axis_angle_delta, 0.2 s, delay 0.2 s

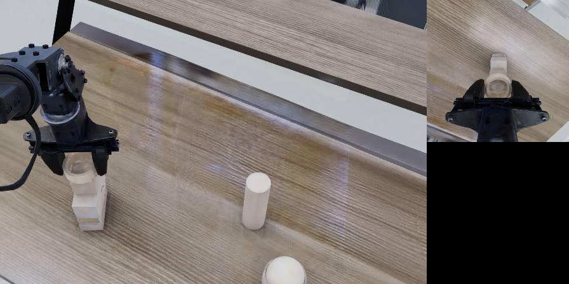R 251 119 108, 3 1 -100, -48 88 0, 41. Camera 17 -181 588, 55 28 -79, 46 -89 0

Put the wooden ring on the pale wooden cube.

position: -0.1 0.0 -0.4; rotation: -0.31 0.95 -0.03 1.3; gripper: 3.1
